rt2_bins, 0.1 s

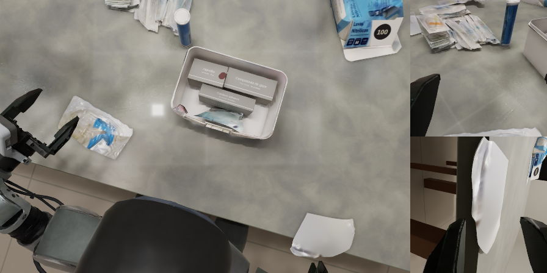R 3 -311 25, 89 20 -42, 41 9 91, 40. L 158 289 172, 91 -32 -25, -32 -95 3, 82. Camera 157 4 695, 7 2 -100, 31 -95 0

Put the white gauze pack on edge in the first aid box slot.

0 129 128 125 129 127 128 130 128 128 128 128 128 128 0
